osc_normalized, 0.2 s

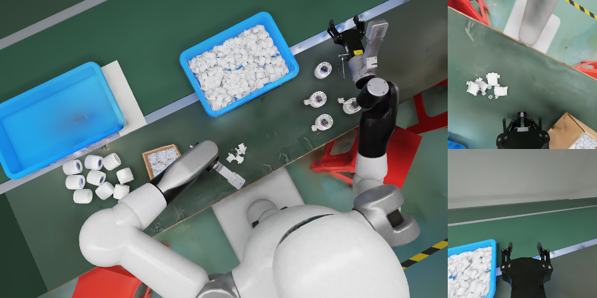R 512 -461 253, 93 -27 -26, -28 -96 0, 69. L 335 115 9, 0 0 -100, -46 89 0, 7. Camera 288 68 1132, 4 -2 -100, -45 -90 0

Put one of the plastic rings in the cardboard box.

[0.000, 0.000, 0.000, 0.000, 0.000, 0.000, -1.00, 0.018, 0.013, 0.089, 0.000, 0.000, 0.000, 1.00]
